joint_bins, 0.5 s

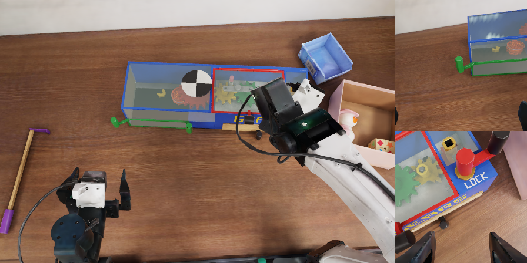R joints 25 81 65 -52 28 55, 322 -189 190, 50 -27 -82, -56 -82 -7, 46. L joints 0 1 8 -23 2 8, 225 241 170, 96 -3 -29, -7 -99 -13, 99. Camera 28 23 885, 37 -1 -93, -5 -100 -1

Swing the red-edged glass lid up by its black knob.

156 115 76 208 137 83 118 128 128 128 128 128 128 254
